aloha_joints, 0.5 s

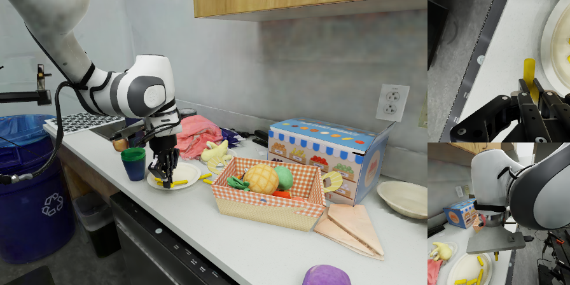R joints 21 16 0 -128 -3 145 86, 510 194 55, 0 0 -100, 89 45 0, 11. Camera 189 -360 432, 62 68 -38, 73 -68 -3
[0.358, 0.275, 0.006, -2.237, -0.044, 2.527, 1.505, 0.13]

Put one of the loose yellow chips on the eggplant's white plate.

[0.357, 0.252, 0.006, -2.253, -0.037, 2.514, 1.499, 0.00]
